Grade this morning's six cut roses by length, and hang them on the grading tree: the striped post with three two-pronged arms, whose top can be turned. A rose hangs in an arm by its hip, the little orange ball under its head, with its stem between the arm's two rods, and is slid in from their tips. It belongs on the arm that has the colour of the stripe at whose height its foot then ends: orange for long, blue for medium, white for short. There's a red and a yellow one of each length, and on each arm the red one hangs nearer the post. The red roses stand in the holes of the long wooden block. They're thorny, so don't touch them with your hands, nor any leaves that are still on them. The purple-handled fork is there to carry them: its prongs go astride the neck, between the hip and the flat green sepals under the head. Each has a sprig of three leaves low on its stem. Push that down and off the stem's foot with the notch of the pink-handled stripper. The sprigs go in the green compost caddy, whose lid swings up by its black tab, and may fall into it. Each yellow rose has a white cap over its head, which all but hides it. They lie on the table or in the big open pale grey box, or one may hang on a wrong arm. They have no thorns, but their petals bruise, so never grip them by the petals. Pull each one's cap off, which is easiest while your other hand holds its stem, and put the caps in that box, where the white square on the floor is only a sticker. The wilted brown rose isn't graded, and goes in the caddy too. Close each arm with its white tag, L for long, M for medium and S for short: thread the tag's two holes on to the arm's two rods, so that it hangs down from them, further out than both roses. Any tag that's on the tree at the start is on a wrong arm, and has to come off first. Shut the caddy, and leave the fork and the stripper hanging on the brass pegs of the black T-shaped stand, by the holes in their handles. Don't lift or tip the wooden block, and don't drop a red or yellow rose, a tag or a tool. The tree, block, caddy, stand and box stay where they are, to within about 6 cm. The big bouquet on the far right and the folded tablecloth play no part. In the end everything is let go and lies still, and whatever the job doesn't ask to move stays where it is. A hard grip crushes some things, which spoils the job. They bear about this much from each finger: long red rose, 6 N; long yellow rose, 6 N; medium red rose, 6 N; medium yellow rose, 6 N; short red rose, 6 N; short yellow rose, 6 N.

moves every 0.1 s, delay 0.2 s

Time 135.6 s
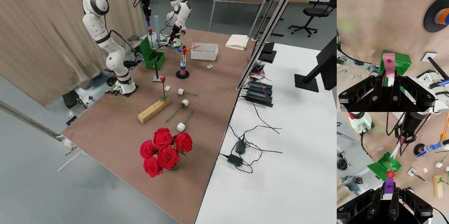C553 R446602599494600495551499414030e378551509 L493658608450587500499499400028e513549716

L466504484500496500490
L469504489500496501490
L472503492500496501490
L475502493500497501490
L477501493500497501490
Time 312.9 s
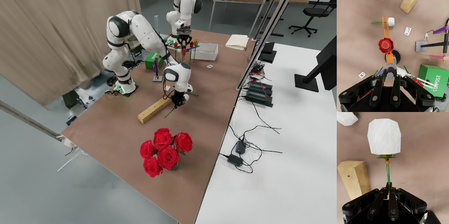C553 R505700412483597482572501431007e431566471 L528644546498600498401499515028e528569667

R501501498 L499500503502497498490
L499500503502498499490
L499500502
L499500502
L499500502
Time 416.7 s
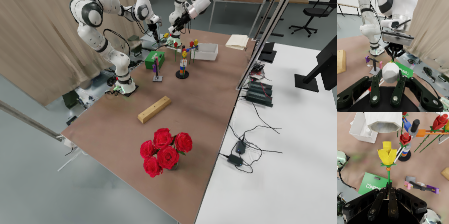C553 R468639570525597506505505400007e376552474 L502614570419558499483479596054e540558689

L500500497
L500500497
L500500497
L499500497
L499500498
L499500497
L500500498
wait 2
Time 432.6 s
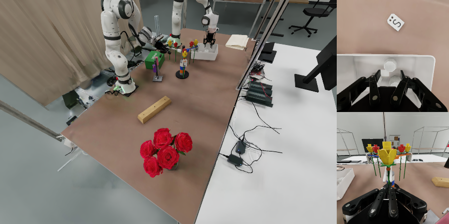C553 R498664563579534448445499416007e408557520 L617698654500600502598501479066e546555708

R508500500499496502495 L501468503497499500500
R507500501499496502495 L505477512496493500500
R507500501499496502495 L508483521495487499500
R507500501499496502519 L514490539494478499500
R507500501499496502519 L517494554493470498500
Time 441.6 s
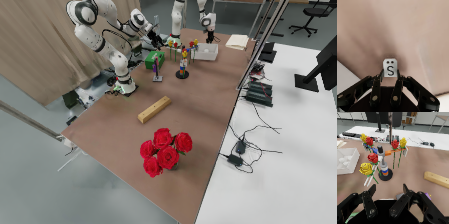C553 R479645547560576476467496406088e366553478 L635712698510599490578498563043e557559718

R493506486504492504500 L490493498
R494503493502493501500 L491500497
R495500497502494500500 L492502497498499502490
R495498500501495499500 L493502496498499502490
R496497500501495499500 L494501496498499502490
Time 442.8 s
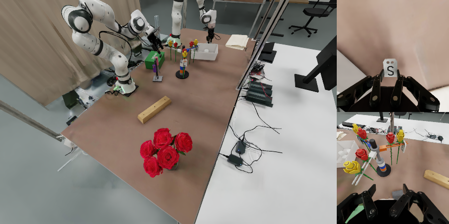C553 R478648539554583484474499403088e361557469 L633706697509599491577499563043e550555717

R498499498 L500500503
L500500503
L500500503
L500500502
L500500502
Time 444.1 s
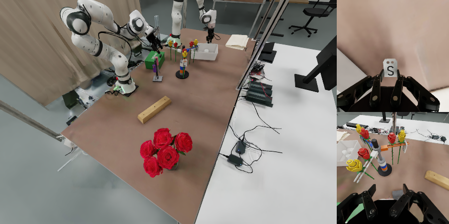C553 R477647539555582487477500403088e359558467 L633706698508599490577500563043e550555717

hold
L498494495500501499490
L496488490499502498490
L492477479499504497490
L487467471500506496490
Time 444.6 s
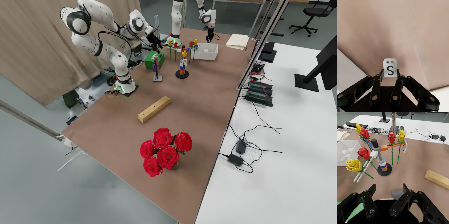C553 R477647539555582487477500403088e359558467 L633706697509599489578500563043e549555717

L482453459501509495490
L478443449502512494490
L475436442503514493490
L473434439504514492490
L472435439506514492490
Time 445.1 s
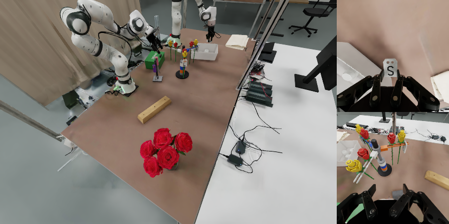C553 R477647538555582487477500403088e359558467 L629693683511599488585497553043e536551713

L473438438507513492490
L474441438508514492490
L477441438510515491490
L479441436512517492490
L480441435513518492490
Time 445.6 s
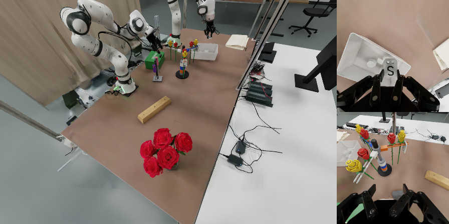C553 R477647538555582487477500403088e359558467 L617671658517598491594486532043e512550710

L479442433513520492490
L478444432514521492490
L474446433514524492490
L471447432515525492490
L466450433514529491490
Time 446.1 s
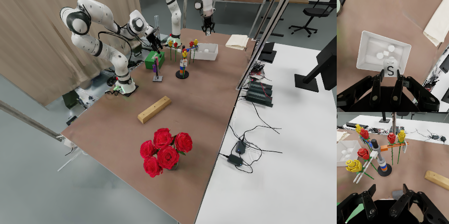C553 R477647538555582487477500403088e359558467 L604652634524597502597476499043e501552709

L462453433514532491490
L454460437512537490490
L449466440510540489490
L442474448508541486490
L436478456506542483490
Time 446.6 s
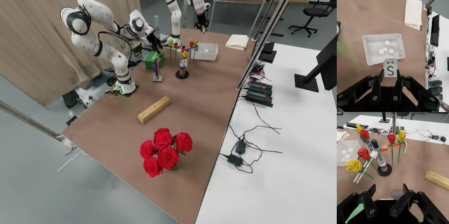C553 R477647539555582487477500403088e359558467 L584636611538592507584469455043e497553709

L432483465502541478490
L430487474499541473490
L428493484498538469490
L428497489497535466490
L428500491497532464490
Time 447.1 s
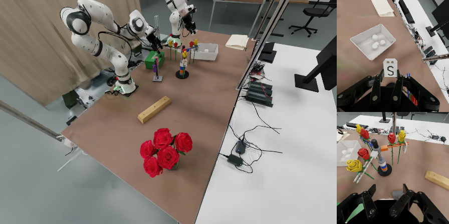C553 R477647539555582487477500403088e359558467 L553634596553584490543463417043e488556717

L428502489496529464490
L427505486497526464490
L424506483497523465490
L422508477499521465490
L421509471500519466490
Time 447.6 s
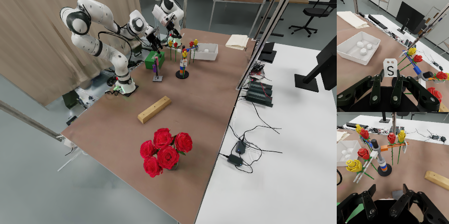C553 R477647538555582487477500403088e359558467 L523643595574559468491461408043e468568730

L422507464502516467490
L421506458503514468490
L424503454504512472490
L427502452505511475490
L435496453504509479490
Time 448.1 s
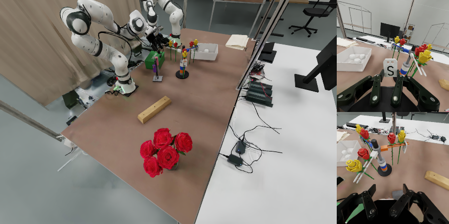C553 R477647538555582487477500403088e359558467 L497657592584532457461481410043e452586730

L441492455503509483490
L454486459501508488490
L464482463499508491490
L477477467497507495490
L486475469496507497490
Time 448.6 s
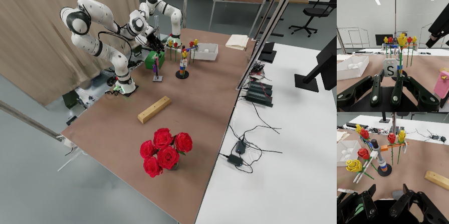C553 R477647538555582487477500403088e359558467 L484665583588517456455502411043e443601719

L489474471495507498490
L488474471495507499490
L485474472495508500490
L482475472495509500490
L479474474494510500490
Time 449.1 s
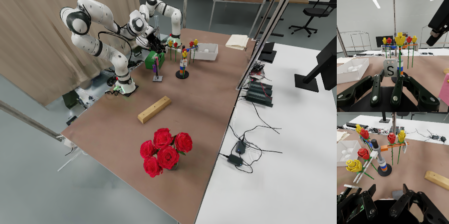C553 R477647538555582487477500403088e359558467 L488666579590515458457505410043e442603715

L476474476494510499490
L475474478494509499490
L475474479494509499490
L475474479494509499490
L474474479494509500490
L474474479494509500490
L474474479494509500490
L474474479494509500490
L474474479494509500490
L477477483495508500490
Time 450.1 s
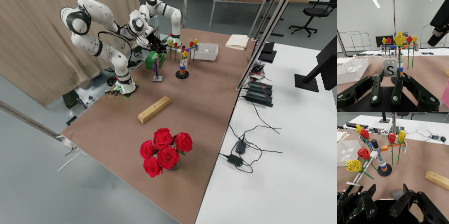C553 R477647538555582487477500403088e359558467 L489666577589515457456505410043e443604714

L483484490496505499490
L491493496497503499490
L497498498
L500499498
L500499498
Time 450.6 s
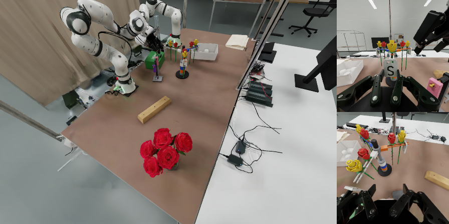C553 R477647538555582487477500403088e359558467 L483660573586514451450502413043e443603715

L500499498
hold
hold
hold
hold
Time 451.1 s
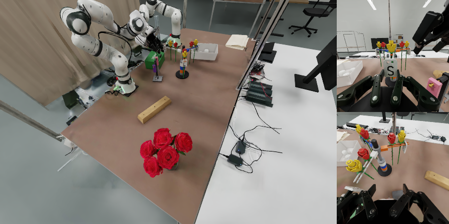C553 R477647538555582487477500403088e359558467 L483660572586513450450502414043e442604715

hold
hold
L502500500
L505500499
L508501497
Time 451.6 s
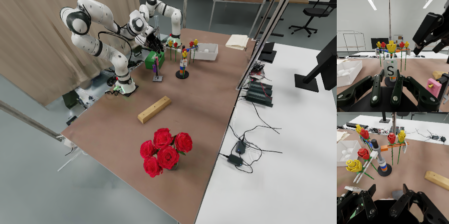C553 R477647538555582487477500403088e359558467 L483659572586512450449501414043e442604715

L511501495
L513502495
L514503494
L513503494
L512503495
L510502496
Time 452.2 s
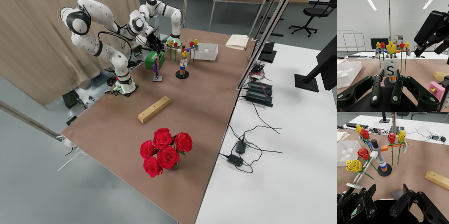C553 R477647538555582487477500403088e359558467 L485659571586512450449501414043e442604714

L509502497
L507502498
L506502498
L505501499
L505501499
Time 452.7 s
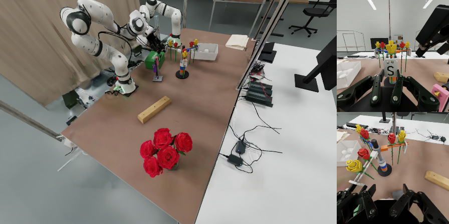C553 R477647538555582487477500403088e359558467 L487659569585512450449501414043e442605713

L505501499
L505501499
L505501499
L505501499
L504501499
L502501500
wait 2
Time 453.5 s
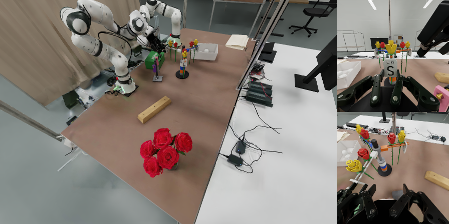C553 R477647538555582487477500403088e359558467 L489660569586512450449501414043e442605713

hold
hold
hold
hold
hold
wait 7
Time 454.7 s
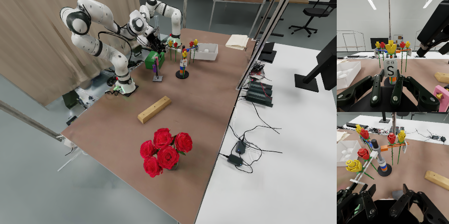C553 R477647538555582487477500403088e359558467 L489660569586512450449501414043e442605712

hold
L503500499
L505500498
L508500496
L512500494
L513500493
L513500492
L510499493
L507499494
L504499496
L503499496
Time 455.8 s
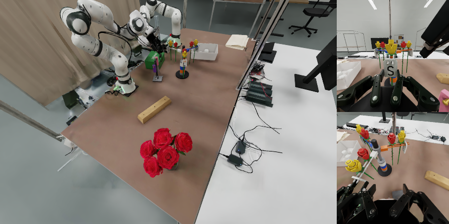C553 R477647538555582487477500403088e359558467 L492660568586513451450501413043e442605711

L503499496500500500519
L503499496500500500519
L503499496500500500519
L503499496500500500512
L503499496
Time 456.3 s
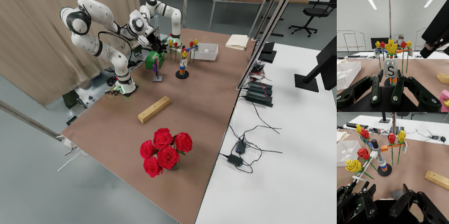C553 R477647538555582487477500403088e359558467 L492660568586513451450501413055e442605711

L502499496
L501499497
L500500497
L499500498
L498500498
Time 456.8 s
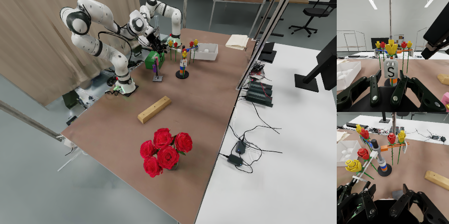C553 R477647538555582487477500403088e359558467 L493660567586513451451501413062e442605711

L498500498
L498500498
L498500498
L498500498
L499500498
L494500501
L490499504
L482499509500500500525
L475500514500500500525
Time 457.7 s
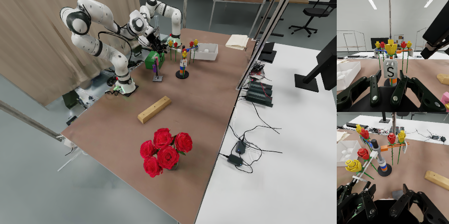C553 R477647538555582487477500403088e359558467 L492660567586513451450501413062e442605711

L464500523500499500523
L457500530501498500511
L456502532
L458503531501498501500
L470504525502497502500
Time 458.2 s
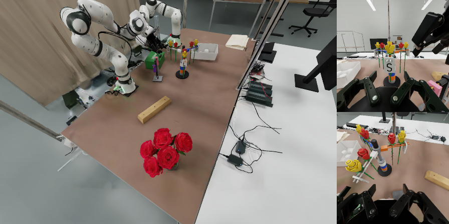C553 R477647538555582487477500403088e359558467 L482659571585511448448500415087e442605715

L480504519502497502500
L491504513502496502500
L497504509503496502500
L500505508503496501500
L500505507503496501500
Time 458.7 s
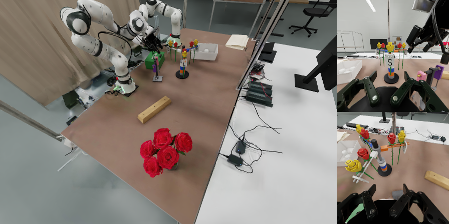C553 R477647538555582487477500403088e359558467 L472659577584511447447499415087e442605721

L500505507503496501500
L499505507503496501500
L499505507503496501500
L499505507503496501500
L499505507503496501500
L499505507503496501500
L498504504503498501500
L499502502
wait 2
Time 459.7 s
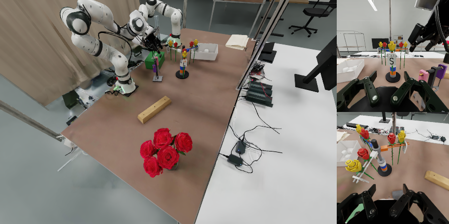C553 R477647538555582487477500403088e359558467 L472660579586512450449500414087e442605721

hold
hold
hold
hold
hold
hold
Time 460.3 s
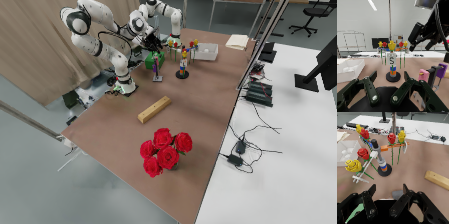C553 R477647538555582487477500403088e359558467 L472660579586513450449501414087e442605721

hold
hold
hold
hold
hold
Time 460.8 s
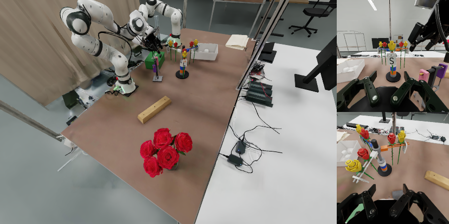C553 R477647538555582487477500403088e359558467 L472660579586513450449501414087e442605720

done
